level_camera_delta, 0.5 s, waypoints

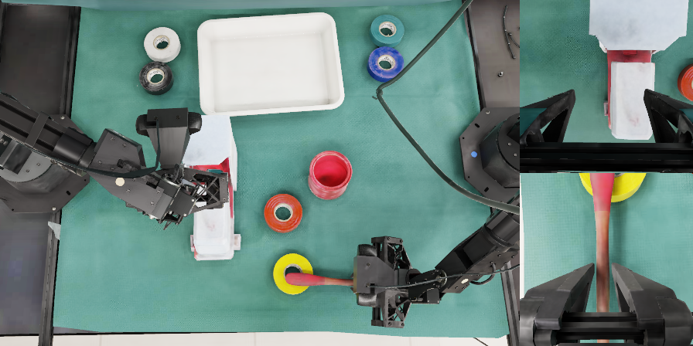R 170 961 67, -53 85 4, 7 -1 100, 13. L -131 822 213, -2 95 32, 100 1 5, 70. Camera 996, -1 96 28, 100 1 0

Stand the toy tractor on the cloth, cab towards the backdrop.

R501510507501501499487 L489491501499501500501
